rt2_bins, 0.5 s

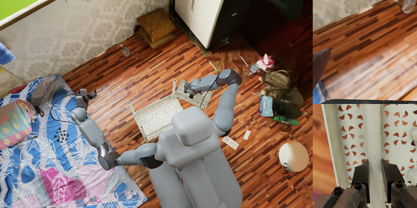R 385 -301 35, 0 1 -100, 65 -76 -1, 15. L 661 456 378, 75 -30 -59, -37 -93 -1, 101. Camera -99 204 2017, 27 -10 -96, -39 -92 -2

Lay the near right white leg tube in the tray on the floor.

0 128 128 116 128 128 128 255 128 128 128 128 128 128 0
